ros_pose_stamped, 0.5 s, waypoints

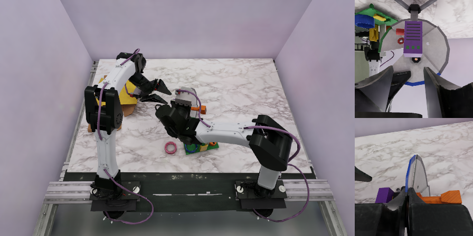R 340 10 185, 96 -23 -14, -24 -97 0, 3. L 377 93 155, -20 -63 -75, 95 -31 1, 48. Camera -107 49 848, 48 -1 -88, -1 -100 0
right_pose: {position: {x: 0.3400, y: 0.0101, z: 0.1852}, orientation: {x: 0.751, y: -0.091, z: 0.650, w: 0.076}}
right_gripper: {position: 0.0032}
left_pose: {position: {x: 0.3773, y: 0.0933, z: 0.1548}, orientation: {x: 0.758, y: 0.550, z: -0.281, w: 0.209}}
left_gripper: {position: 0.0481}

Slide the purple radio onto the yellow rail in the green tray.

right_pose: {position: {x: 0.3376, y: 0.0097, z: 0.1832}, orientation: {x: 0.755, y: -0.079, z: 0.645, w: 0.084}}
right_gripper: {position: 0.0000}
left_pose: {position: {x: 0.3773, y: 0.0933, z: 0.1549}, orientation: {x: 0.758, y: 0.550, z: -0.282, w: 0.210}}
left_gripper: {position: 0.0483}
